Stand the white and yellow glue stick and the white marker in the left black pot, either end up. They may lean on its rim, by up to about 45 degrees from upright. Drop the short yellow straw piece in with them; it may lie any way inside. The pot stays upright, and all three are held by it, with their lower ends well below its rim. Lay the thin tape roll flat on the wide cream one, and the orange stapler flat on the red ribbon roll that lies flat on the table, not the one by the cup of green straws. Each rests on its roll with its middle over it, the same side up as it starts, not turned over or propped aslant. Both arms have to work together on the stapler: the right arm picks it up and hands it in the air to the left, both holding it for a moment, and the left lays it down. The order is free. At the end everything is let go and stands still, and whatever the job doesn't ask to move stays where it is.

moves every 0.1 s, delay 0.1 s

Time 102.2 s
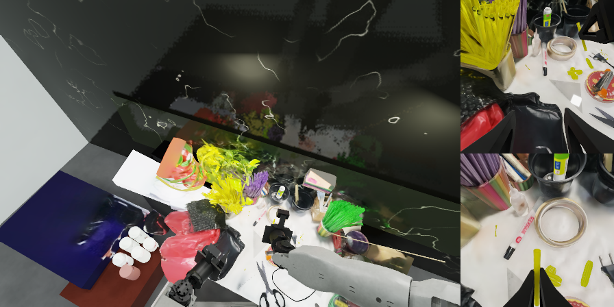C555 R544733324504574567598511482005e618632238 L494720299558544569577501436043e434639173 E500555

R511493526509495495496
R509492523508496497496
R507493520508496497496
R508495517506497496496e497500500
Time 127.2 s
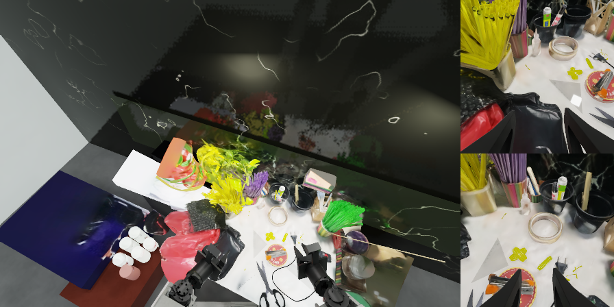C555 R561718299479552583597500524028e606632167 L494720299558544569577501436043e434639173 E500555

R502498500
R503498500
R502498500
R502498500
R501498500
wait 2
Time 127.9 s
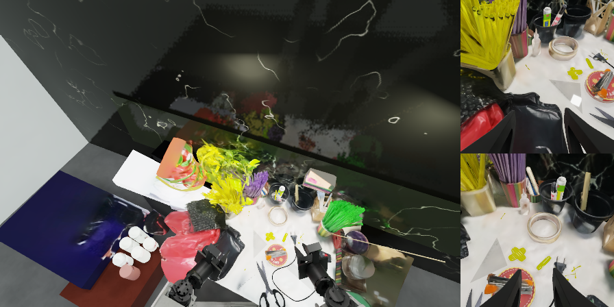C555 R562718299480553583597500524028e606632167 L494720299558544569577501436043e434639173 E500555

hold
hold
hold
hold
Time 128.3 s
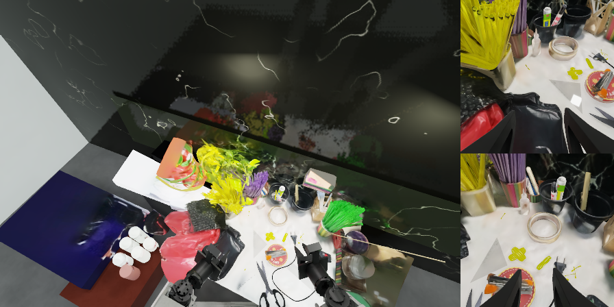C555 R562718299480553583597500524028e606632167 L494720299558544569577501436043e434639173 E500555

hold
hold
hold
hold
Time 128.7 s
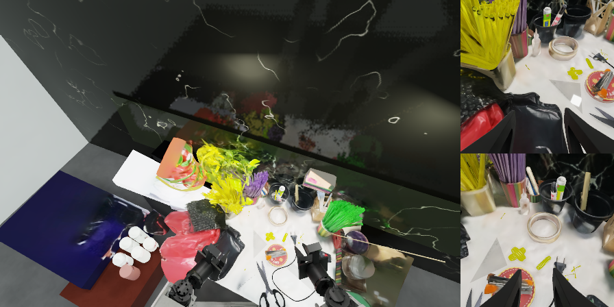C555 R562718299480553583597500524028e606632167 L494720299558544569577501436043e434639173 E500555

hold
hold
hold
hold
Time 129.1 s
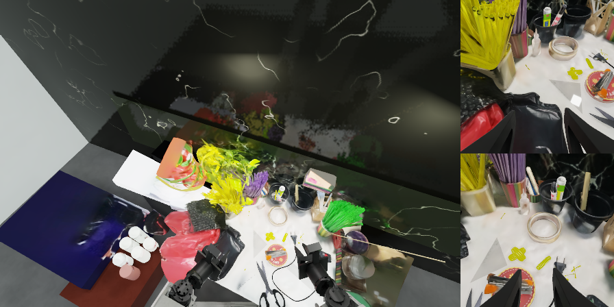C555 R562718299480553583597500524028e606632167 L494720299558544569577501436043e434639173 E500555

done
